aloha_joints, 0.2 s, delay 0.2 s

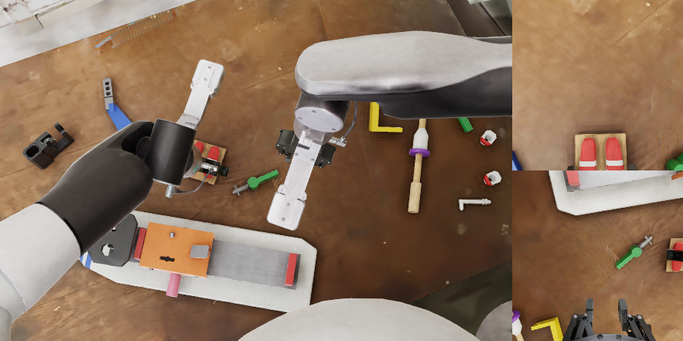R joints 117 47 -128 -111 17 10 63, 358 -176 152, 1 5 -100, 71 71 4, 31. L joints -88 7 118 -72 -124 43 24, 459 -30 32, 19 -18 -97, -68 -73 0, 69. Camera 154 5 979, 25 -12 -96, -44 -90 0
[-1.532, 0.122, 2.063, -1.248, -2.164, 0.749, 0.427, 0.99, 2.045, 0.826, -2.242, -1.942, 0.300, 0.180, 1.101, 0.45]

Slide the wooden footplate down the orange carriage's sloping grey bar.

[-1.506, 0.126, 2.045, -1.237, -2.130, 0.745, 0.421, 0.40, 2.045, 0.826, -2.242, -1.942, 0.300, 0.180, 1.101, 0.46]
